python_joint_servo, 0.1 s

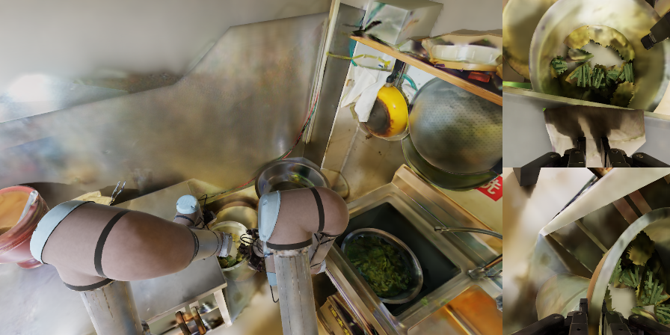R joints 100 -42 130 -193 -68 36, 443 84 -103, 17 41 -90, 35 83 44, 14. L joints 79 -72 133 -151 -90 -137, 443 278 17, 0 0 -100, -80 -60 0, 18. Camera -50 37 1018, 70 2 -72, 2 -100 -1
right.servo_j([1.746, -0.727, 2.261, -3.361, -1.180, 0.633])
right.gripper.move(0.014)
left.servo_j([1.376, -1.252, 2.314, -2.640, -1.576, -2.393])
left.gripper.move(0.018)

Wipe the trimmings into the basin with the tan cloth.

right.gripper.move(0.000)
left.servo_j([1.400, -1.263, 2.333, -2.647, -1.576, -2.361])
left.gripper.move(0.017)
